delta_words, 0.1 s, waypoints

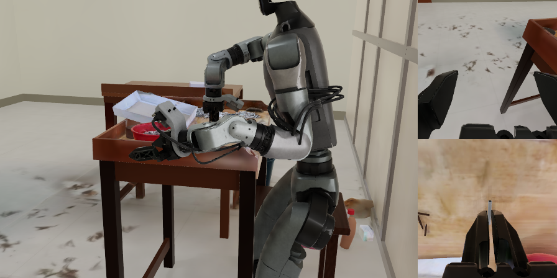R 18 332 1281, 2 100 1, -20 1 -98, 2. L -138 283 917, -84 30 46, 47 -4 88, 82. Camera 367, 0 27 96, 100 -1 0

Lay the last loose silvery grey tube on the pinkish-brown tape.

R right 61 up 6 away 37 ccw 1 close 2 L right 0
